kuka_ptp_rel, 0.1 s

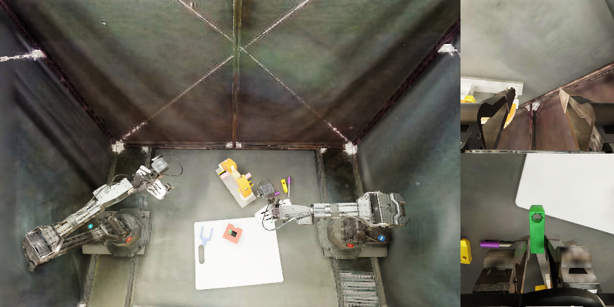R joints -6 -5 33 -15 53 69, 73 -144 96, 23 13 -97, -41 91 2, 16. L joints 44 -43 52 0 44 -1, 182 285 173, 41 -41 -82, 71 70 0, 56. Camera -210 14 1247, 44 1 -90, 1 -100 0

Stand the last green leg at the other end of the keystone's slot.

R: PTP_REL {A1 2.35, A2 0.86, A3 -1.18, A4 -0.23, A5 1.95, A6 6.35}
R: GRIP(9.6)
L: GRIP(57.4)
